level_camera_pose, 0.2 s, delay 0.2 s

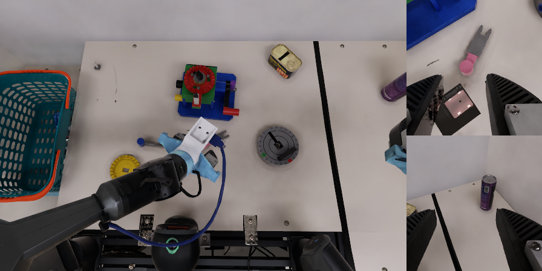R 393 396 122, 40 38 84, 90 -1 -43, 68. L -15 618 151, 26 86 43, 80 6 -60, 47. Camera 685, -1 96 29, 100 1 0
R598599281540538584590499457068 L496655288526586543580506440047

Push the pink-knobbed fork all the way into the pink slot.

R598599281540538584590500457069 L499661292525587543580506441048
